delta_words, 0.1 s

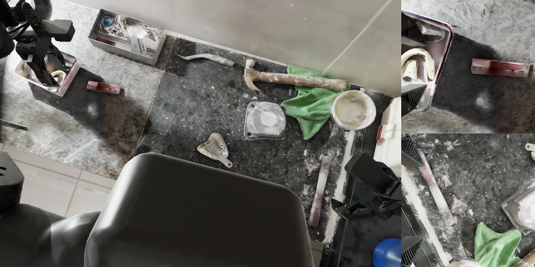R 357 849 52, -14 96 23, 65 -9 75, 98. L -421 949 374, 10 95 -29, -11 -28 -95, 58. Camera 977, 0 98 21, 100 0 0

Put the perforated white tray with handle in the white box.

R open 1 L right 0 tipaway 0 open 9
